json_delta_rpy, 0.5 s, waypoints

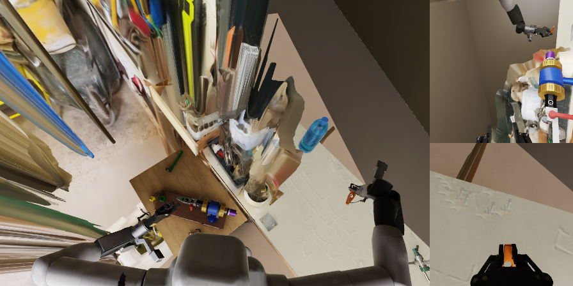R 424 -637 59, 27 -15 -95, -57 -82 -3, 14. L 283 184 181, 51 -76 39, 18 -36 -92, 38. Camera 37 12 1202, 47 2 -88, 5 -100 1

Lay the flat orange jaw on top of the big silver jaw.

{"right": {"position": {"x": 5.5, "y": 19.6, "z": 20.9}, "rotation": {"roll": 1.0, "pitch": -1.4, "yaw": 2.1}, "grip": 0.00}, "left": {"position": {"x": -0.1, "y": 0.1, "z": 0.0}}}
